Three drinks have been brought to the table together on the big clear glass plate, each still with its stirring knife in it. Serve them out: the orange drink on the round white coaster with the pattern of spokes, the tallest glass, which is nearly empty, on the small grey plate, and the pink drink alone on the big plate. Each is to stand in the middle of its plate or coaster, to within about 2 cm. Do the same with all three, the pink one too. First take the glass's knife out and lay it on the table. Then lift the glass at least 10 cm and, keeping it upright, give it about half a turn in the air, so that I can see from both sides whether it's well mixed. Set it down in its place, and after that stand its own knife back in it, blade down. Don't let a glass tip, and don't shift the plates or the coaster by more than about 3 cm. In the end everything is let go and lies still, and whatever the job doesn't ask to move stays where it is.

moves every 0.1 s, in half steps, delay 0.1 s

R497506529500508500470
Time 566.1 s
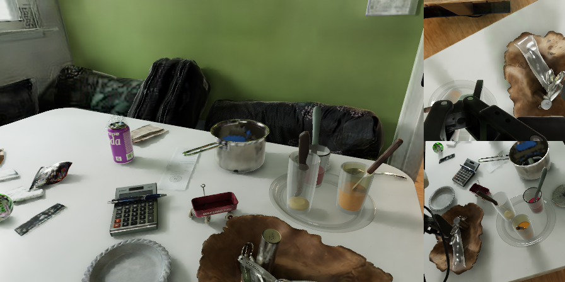C525 R569534322501600491418496442088e667434266

R497512558500516498470
R497512558500516498474
R494514578502522498485
R488510590504524497495
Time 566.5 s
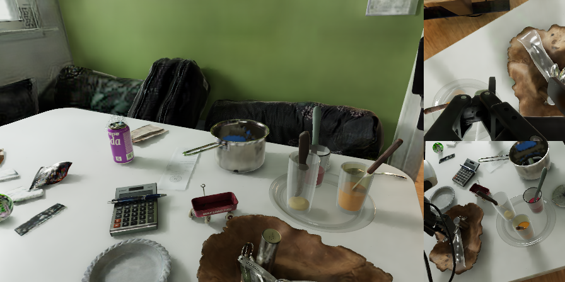C525 R570536327500600491415495448058e664432268

R487508604506528499500
R488506588506524497500
R488506590508526499500
R487506594512528500500
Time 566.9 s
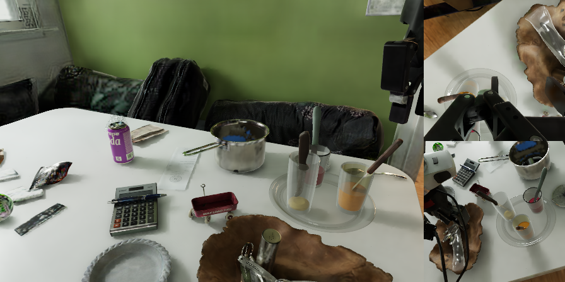C525 R569538339499600493409496458058e657430272

R487506604516530501500
R490504587514524501500
R490506589514526501500
R489508594516528501500
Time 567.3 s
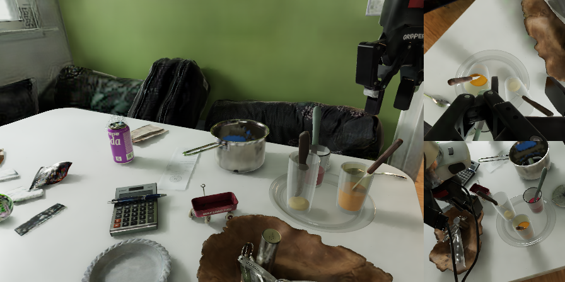C525 R568539352497600500405497470058e652429276

R489510604518530501500
R490508585514524499500
R488512588514526497500
R487512592516528497500
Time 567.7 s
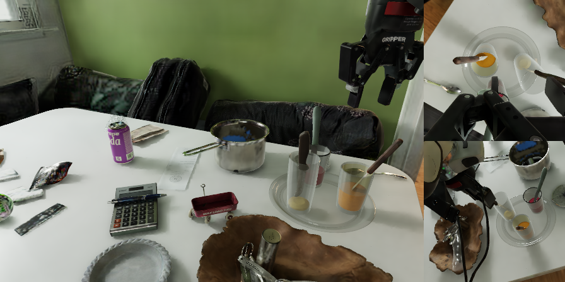C525 R567541364496600507402498482058e647428280

R487514602518530499500
R488514586516524499500
R488518588516524497500
R489520592516526497500
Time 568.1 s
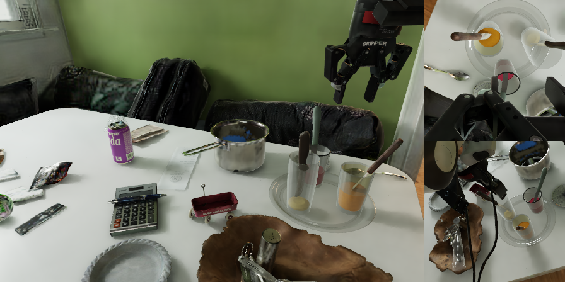C525 R567543376498599515400499494058e641427287

R486522600518530499500
R487520584514524499500
R488526586514526499500
R488530590516526497500
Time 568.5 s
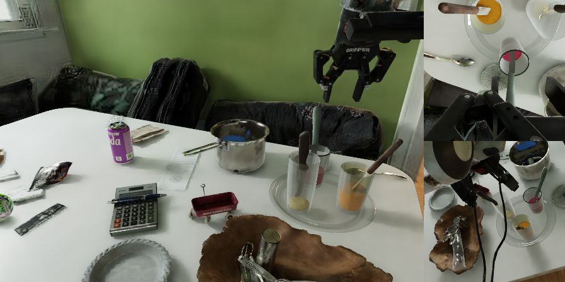C525 R567546388502597523400500507058e636428295

R487532592516528497500
R486528576512522500500
R486530566510520500500
R488528557510518500500
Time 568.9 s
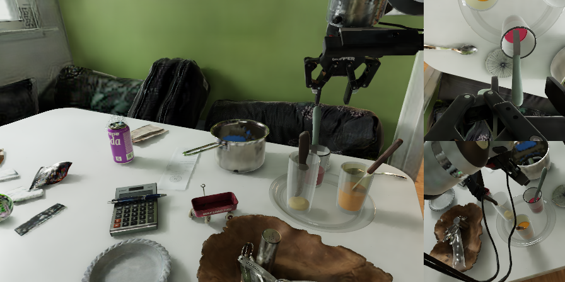C525 R567551398506596529402501519058e632429304

R489526551510516500500
R490524543510514500500
R491520538508512500500
R491512530506508501500
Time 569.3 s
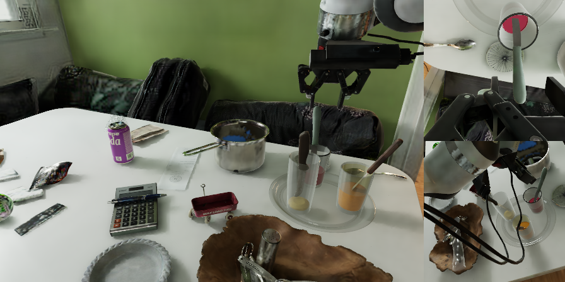C525 R566555403510594532403501526058e630431311

R493510526504504501500
R494510523504502501500
R498512523506502501500
R498514523506502501500
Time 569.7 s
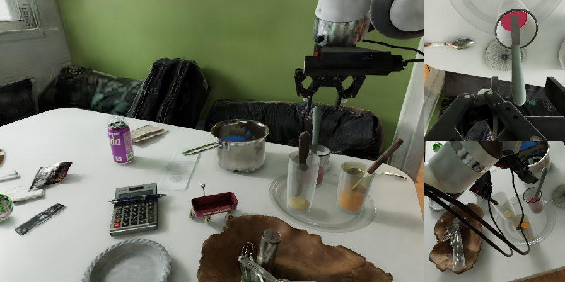C525 R566557405510594533404501527058e629432314

R498514523
R498510521
R497504519
R497500517
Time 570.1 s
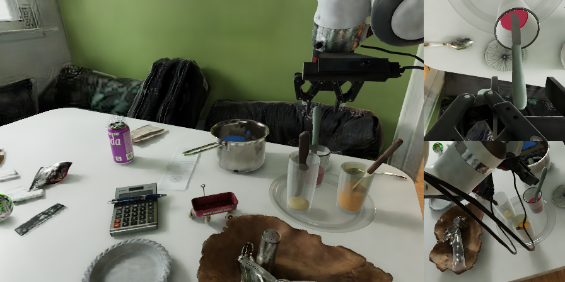C525 R566559405511594533404501527058e628433315

R499498516
R499496516
R500498512
R500500508
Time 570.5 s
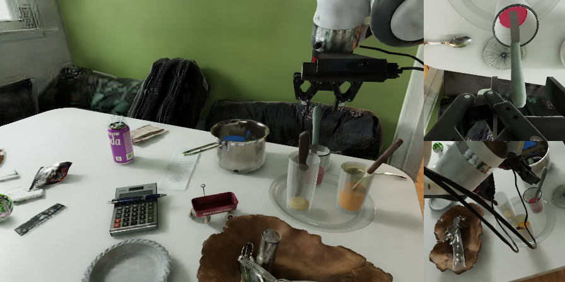C525 R566559407510593535404500528058e628433316

hold
hold
hold
hold
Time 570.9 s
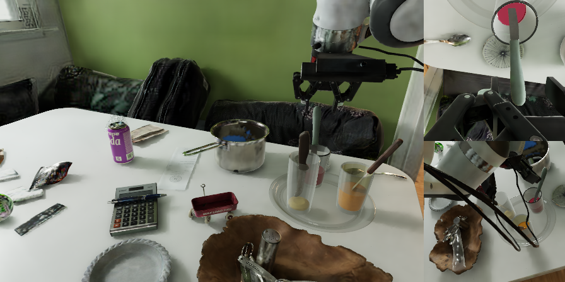C525 R566559408510593535404500528058e628433317

hold
R501510506500494500500
R504524511500488500500
R507536517500488500500
R509544517498490500500
R507542515498492498500
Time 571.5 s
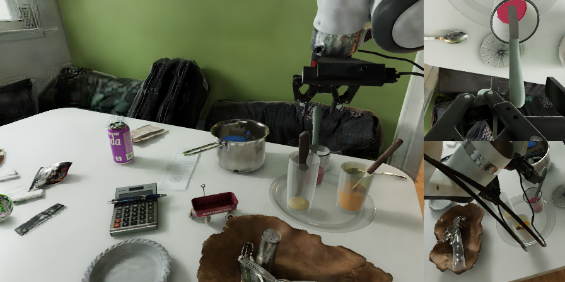C525 R566563410508593536403500524058e628434319

R504528509498494498500
R500520508498496500486
R498516509500496500486
R500516510500498500490
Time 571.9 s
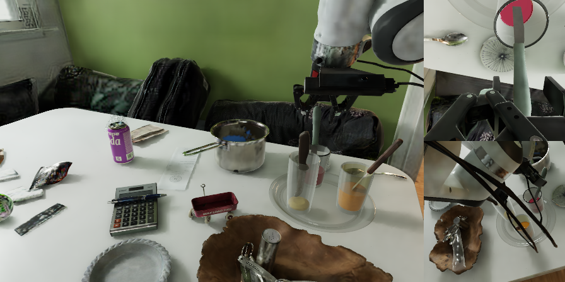C525 R567567411508593535402500522044e627436323

R501514508
R501514506
R499512506
R499510506
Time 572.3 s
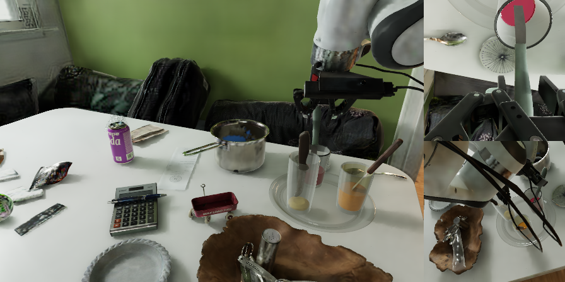C525 R567569412508593535402500521044e627437325

R499510506
R499506504
R498504502
R498502500500500500460
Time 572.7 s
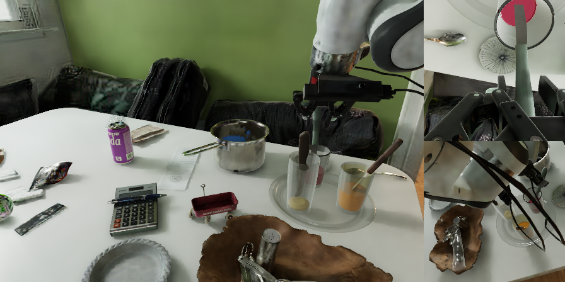C525 R567571412508593535402500521044e626437326

R498500500500500500460
R498500500500500500460
R498500500500500500470
R500500500500500500481
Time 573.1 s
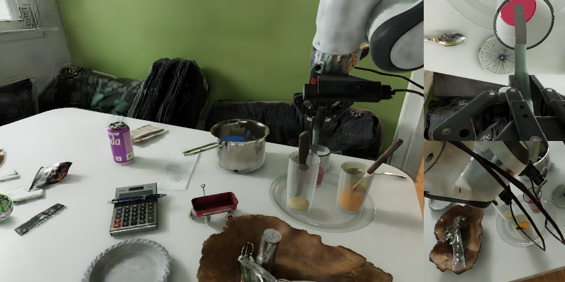C525 R567571412508593535402500521019e626437326

R500500500500500500481
R500500500500500500481
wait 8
R501472506
R503442514
R506402523
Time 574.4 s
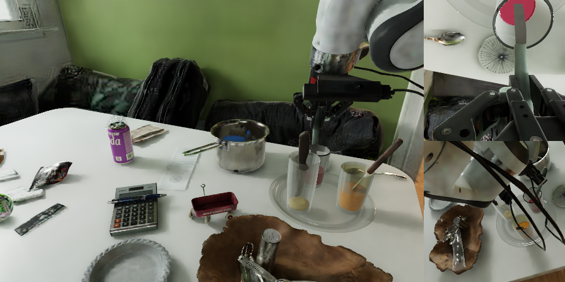C525 R566569413507593535402499522019e627437325

R513370528
R525350524
R534344516
R568362485497500494490
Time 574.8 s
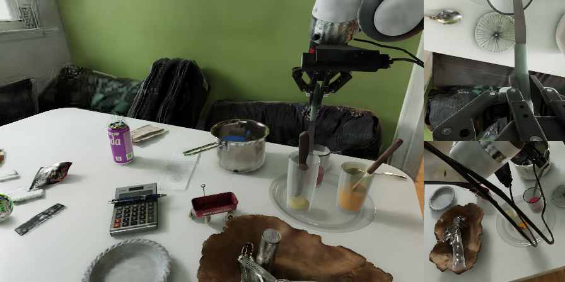C525 R567551420506593536403498523019e629433317

R598382457497502494490
R612418438495504495490
R616444427495504497490
R614462424495506497490
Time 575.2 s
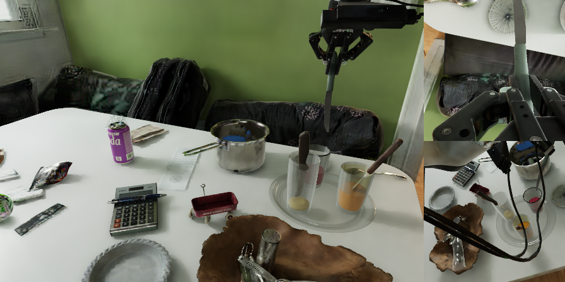C525 R578536418508593536403498525019e634429305

R589476434495504497490
R587486433487504498490
R589492430478504502490
R594496429472504505490
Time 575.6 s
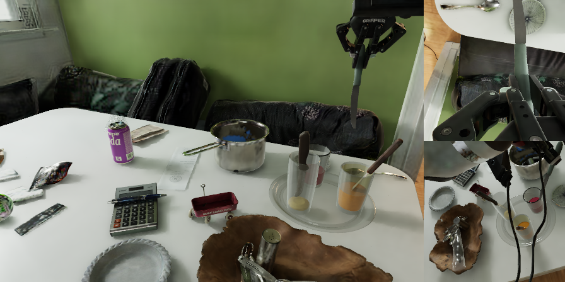C525 R590533411509594533404499529019e639427294

R592508428467504508490
R585522423465504511490
R575530421463504511490
R558548422464504513490
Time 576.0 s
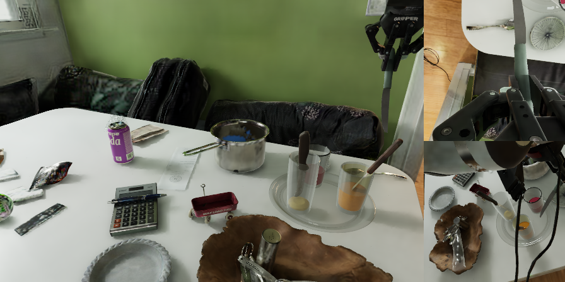C525 R604536404507598518406500534019e642427290

R547560424462504515490
R536568430462502515490
R525578436462502515490
R514586446463504517490
